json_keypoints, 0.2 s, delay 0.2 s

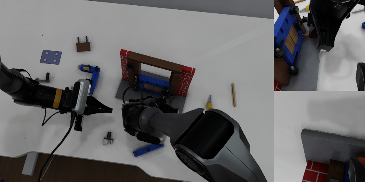R 333 -46 34, 50 -29 -82, 18 96 -24, 9. L 274 104 90, 5 -91 -41, -98 4 -21, 0. Camera 5 -17 886, 39 5 -92, 13 -99 0
{"right": {"points": [273.6, -10.4, 131.6, 330.7, -59.4, 37.0, 335.8, -31.9, 30.2]}, "left": {"points": [268.2, 213.0, 139.3, 264.3, 104.2, 87.9, 283.8, 103.3, 92.1]}}

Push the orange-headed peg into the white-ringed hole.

{"right": {"points": [277.0, -9.9, 130.4, 335.2, -54.3, 34.7, 338.8, -35.2, 30.1]}, "left": {"points": [268.2, 213.0, 139.3, 264.3, 104.2, 87.9, 283.9, 103.3, 92.1]}}
